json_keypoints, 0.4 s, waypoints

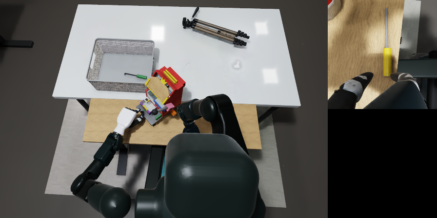R 318 -104 55, 6 -42 -91, -99 -11 -2, 27, tips -30 57 214, -22 101 208, -28 67 143, -46 80 131, -69 90 130. L 450 187 67, 54 -72 -42, 75 19 63, 0, tips 11 84 215, 3 107 212, 16 73 152, 34 84 140, 58 94 142. Camera 22 49 1137, 39 3 -92, 3 -100 -1
{"right": {"points": [310.6, -53.7, 163.5, 341.7, -101.1, 55.1, 294.6, -106.5, 54.3], "thumb": [-29.6, 56.9, 214.4], "index": [-22.1, 100.8, 207.6], "middle": [-27.9, 66.7, 143.1], "ring": [-45.7, 79.9, 130.7], "little": [-69.2, 89.8, 130.0]}, "left": {"points": [385.0, 273.7, 117.5, 457.9, 188.9, 72.9, 442.9, 185.0, 60.3], "thumb": [10.5, 84.2, 215.0], "index": [3.2, 107.0, 211.7], "middle": [15.7, 73.0, 152.5], "ring": [34.1, 84.2, 140.4], "little": [58.2, 94.3, 142.3]}}

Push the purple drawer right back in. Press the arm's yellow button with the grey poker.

{"right": {"points": [308.0, -61.8, 155.4, 342.4, -109.0, 47.1, 288.4, -115.7, 46.5], "thumb": [-29.7, 57.7, 214.3], "index": [-22.2, 100.1, 207.4]}, "left": {"points": [387.8, 269.5, 116.1, 460.7, 184.7, 71.4, 445.7, 180.9, 58.7], "index": [3.3, 106.7, 211.6], "little": [58.1, 94.3, 142.2]}}
